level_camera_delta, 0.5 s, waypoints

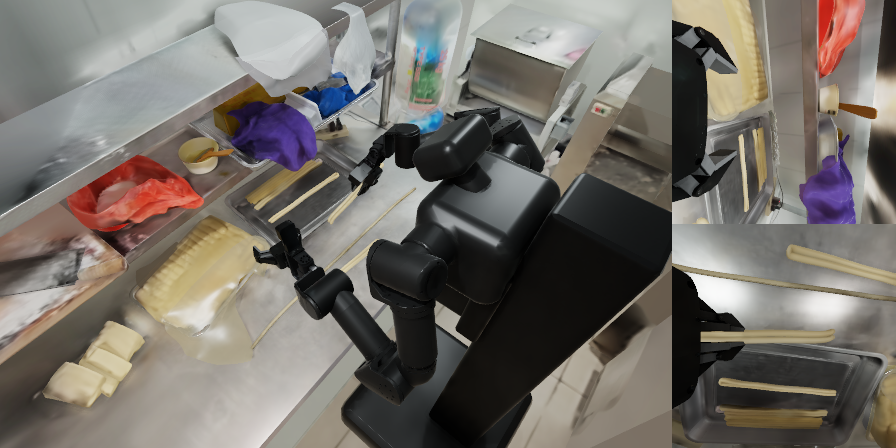R 74 1080 1037, -31 95 4, -78 -28 56, 16. L -200 984 753, -60 27 75, 78 0 62, 107. Camera 1171, 0 78 63, 100 0 0

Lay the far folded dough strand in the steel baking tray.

R365514493508514513494
